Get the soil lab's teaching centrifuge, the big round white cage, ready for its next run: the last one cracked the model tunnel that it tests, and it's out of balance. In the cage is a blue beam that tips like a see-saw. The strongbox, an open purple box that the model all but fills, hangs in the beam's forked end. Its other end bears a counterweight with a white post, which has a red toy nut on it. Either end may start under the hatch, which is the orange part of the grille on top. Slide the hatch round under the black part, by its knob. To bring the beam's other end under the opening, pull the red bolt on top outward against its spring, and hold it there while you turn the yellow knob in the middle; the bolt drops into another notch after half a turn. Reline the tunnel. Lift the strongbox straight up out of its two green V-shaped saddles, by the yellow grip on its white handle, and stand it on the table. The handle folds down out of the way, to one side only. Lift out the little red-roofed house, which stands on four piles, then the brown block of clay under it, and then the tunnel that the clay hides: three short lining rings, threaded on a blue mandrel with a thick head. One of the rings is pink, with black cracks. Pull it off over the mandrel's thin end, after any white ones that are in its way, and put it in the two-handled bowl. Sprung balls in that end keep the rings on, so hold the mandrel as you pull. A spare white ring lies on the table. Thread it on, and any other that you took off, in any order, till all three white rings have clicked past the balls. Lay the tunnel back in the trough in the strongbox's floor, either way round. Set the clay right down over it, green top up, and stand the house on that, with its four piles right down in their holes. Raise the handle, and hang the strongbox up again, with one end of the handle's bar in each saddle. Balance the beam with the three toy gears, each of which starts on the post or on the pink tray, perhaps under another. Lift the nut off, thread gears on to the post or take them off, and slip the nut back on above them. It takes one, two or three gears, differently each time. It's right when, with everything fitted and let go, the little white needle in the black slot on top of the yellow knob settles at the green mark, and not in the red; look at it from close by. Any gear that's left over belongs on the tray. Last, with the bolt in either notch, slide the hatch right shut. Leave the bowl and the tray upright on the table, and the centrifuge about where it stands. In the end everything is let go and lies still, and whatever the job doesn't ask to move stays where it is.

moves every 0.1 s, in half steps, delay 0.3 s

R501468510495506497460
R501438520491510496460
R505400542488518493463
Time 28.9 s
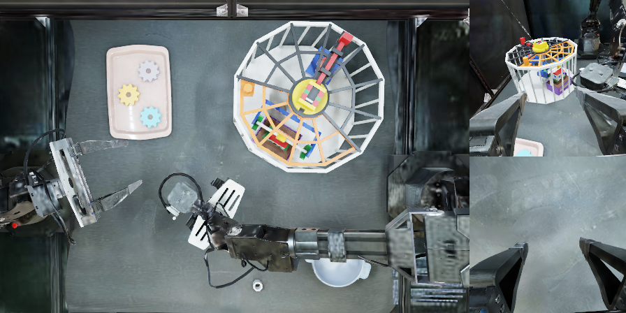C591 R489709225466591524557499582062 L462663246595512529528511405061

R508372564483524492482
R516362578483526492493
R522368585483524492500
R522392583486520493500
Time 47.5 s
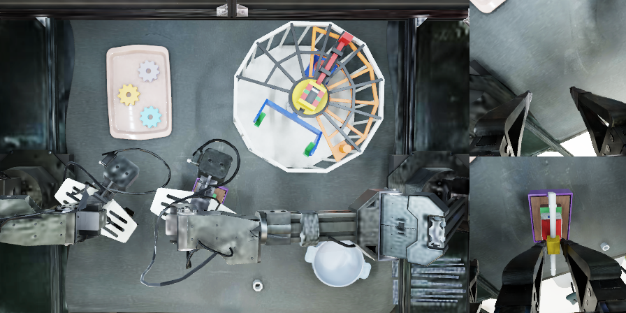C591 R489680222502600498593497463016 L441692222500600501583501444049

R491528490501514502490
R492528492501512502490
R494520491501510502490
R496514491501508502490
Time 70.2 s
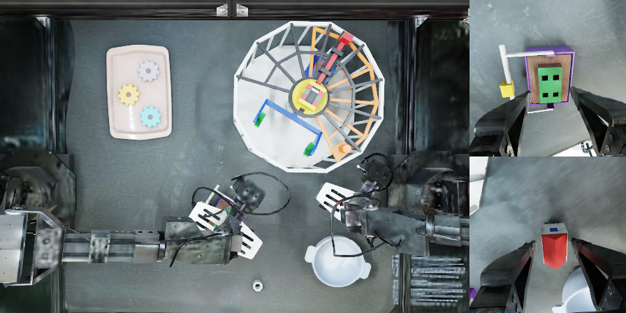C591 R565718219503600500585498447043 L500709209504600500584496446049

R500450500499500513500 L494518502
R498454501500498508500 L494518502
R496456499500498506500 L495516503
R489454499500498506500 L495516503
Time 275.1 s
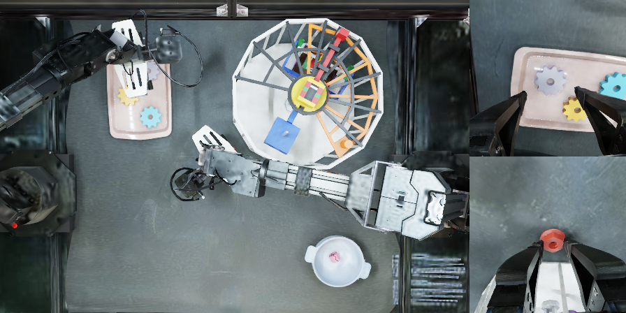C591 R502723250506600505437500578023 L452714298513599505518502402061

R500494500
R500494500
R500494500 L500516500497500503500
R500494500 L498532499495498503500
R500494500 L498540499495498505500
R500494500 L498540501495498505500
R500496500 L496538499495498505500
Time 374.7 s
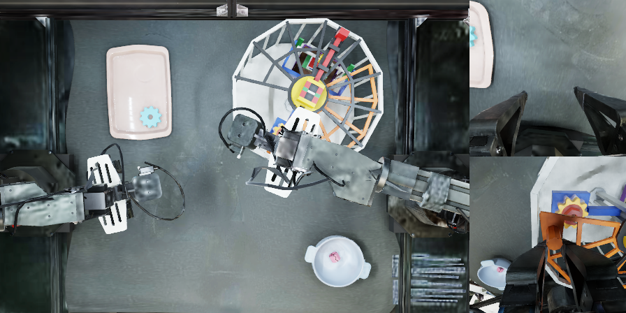C591 R531681250502600500542499591011 L444704230510599502523500403060

R440492540501538504500
R445492543503538503500
R452492546503538503500
R458492544501534504500
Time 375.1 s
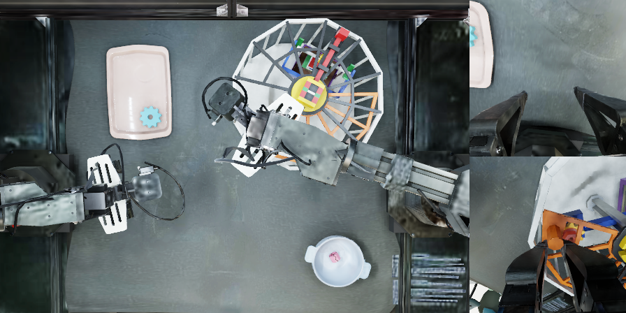C591 R520682257503600500565498576012 L444704230510599502523500403060

R466492529501522504500
R473492522501516504500
R475492515501514504500
R475494517502514506500
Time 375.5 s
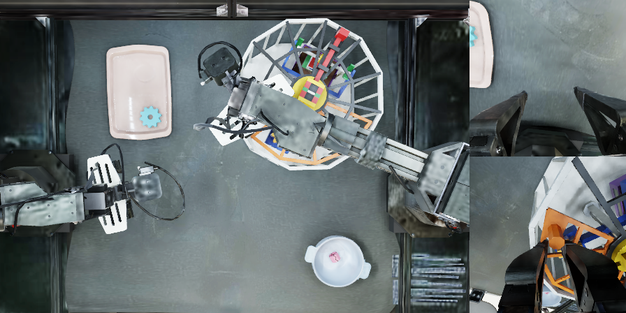C591 R514682267504600500583496556012 L444704230510599502523500403060

R478494512502510506500
R479494506502506506500
R480492503502504506500
R482490503502506506500
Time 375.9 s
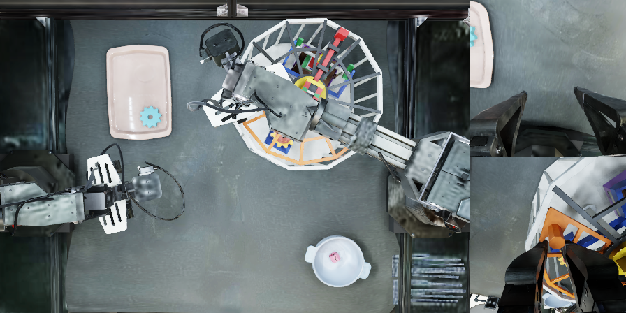C591 R513682273505600500589496546012 L444704230510599502523500403060

R485490506502506506500
R485488506502506506500
R486488504502504506500
R485490500
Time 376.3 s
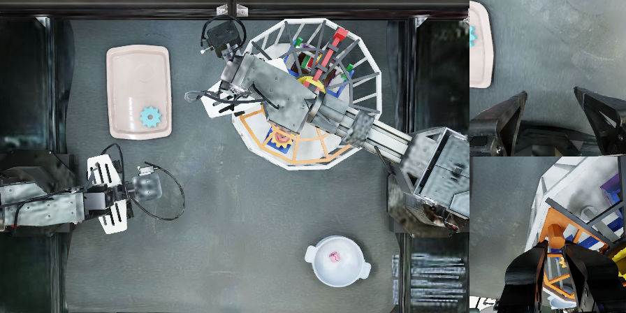C591 R512682275505600500592496540012 L444704230510599502523500403060

R486488495
R486488495502498506500
R486488495502498506500
R486488495503498505500
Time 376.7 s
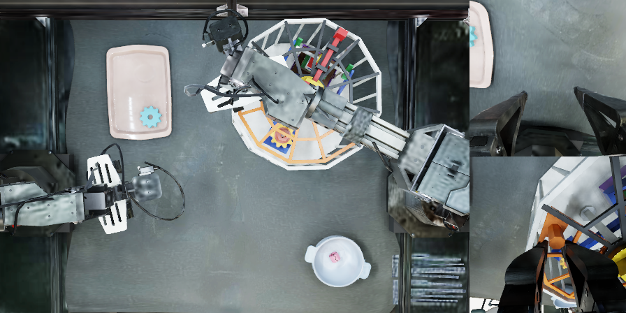C591 R512682276505600499593496537012 L444704230510599502523500403060

R486490495503498505500
R486490495503498505500
R486488495503498505500
R485458498503498510540
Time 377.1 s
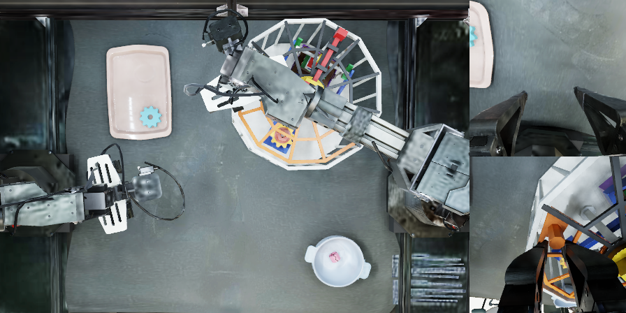C591 R512682276505600499593496537012 L444704230510599502523500403060

R484428502504498515540
R490408501503498512534
R494400502502498506515
R500418500503498503505
R502440499
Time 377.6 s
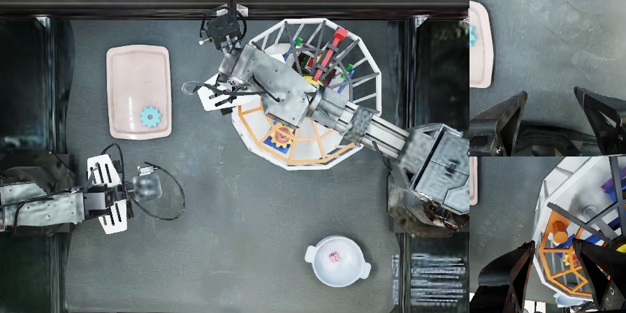C591 R510677276502600499593499537049 L444704230510599502523500403060

R502460501
R500472500
R500480500
R500480500
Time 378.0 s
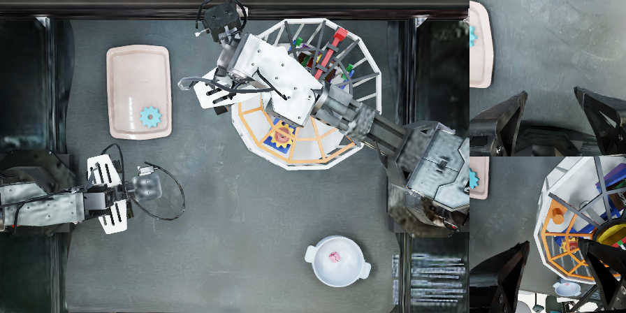C591 R509667276501600499593499537059 L444704230510599502523500403060

R500480500
R500480500
R500484500
R501484502
R502484501
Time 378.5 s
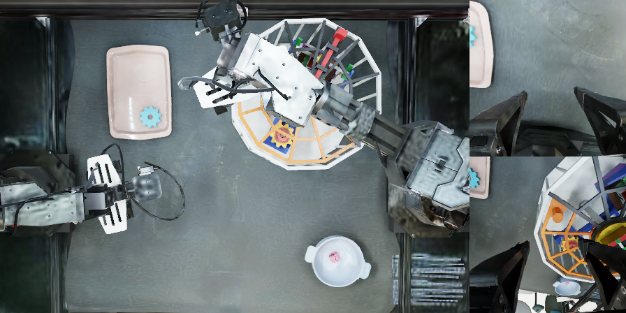C591 R509666276501600499593499537059 L444704230510599502523500403060

R502486499
R501488498
R499494498
hold
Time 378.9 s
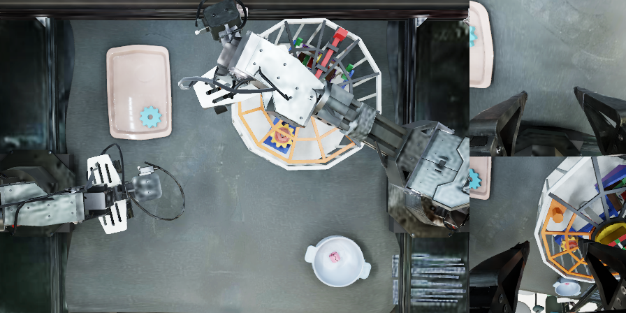C591 R509665276500600500593500537059 L444704230510599502523500403060

hold
hold
hold
hold
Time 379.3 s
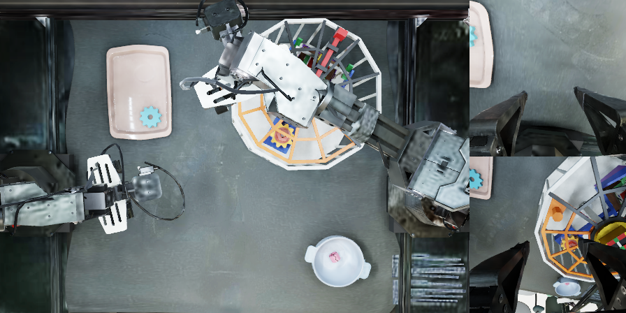C591 R509664276500600500593500537059 L444704230510599502523500403060

hold
hold
hold
hold
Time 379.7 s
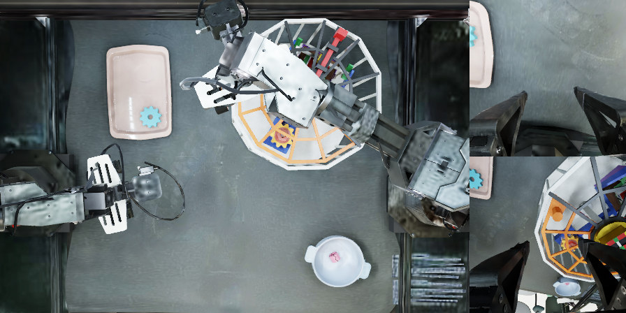C591 R509664276500600500593500537059 L444704230510599502523500403060

hold
hold
hold
hold
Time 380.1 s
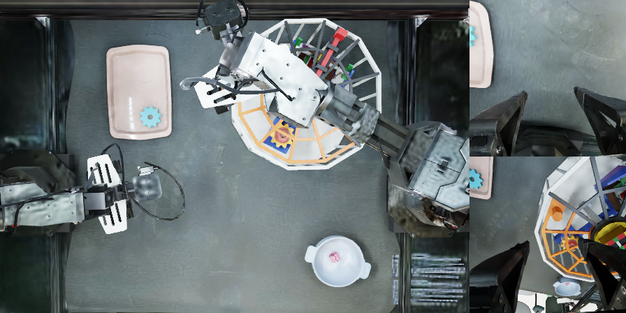C591 R509664276500600500593500537059 L444704230510599502523500403060

done
